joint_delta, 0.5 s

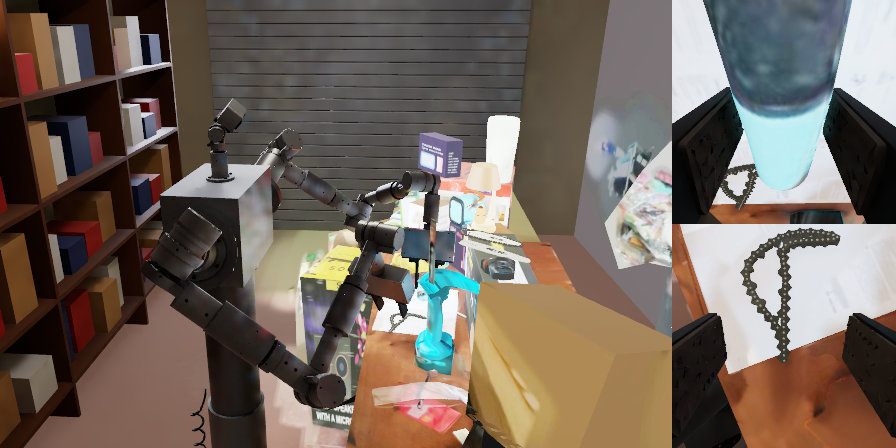R joints 146 -98 -109 -97 42 100 2, 447 32 73, 23 45 -87, 90 -44 1, 61. L joints 41 79 -67 -95 -63 103 -142, 535 229 48, -3 -26 -96, 99 -13 0, 41. Torso joints 397. Base. Head 12 42. Camera 475 -1288 781, -12 93 -34, 99 13 0

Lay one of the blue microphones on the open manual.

R500500500500500500500499 L505501502500507491503459 B500500500 E500500
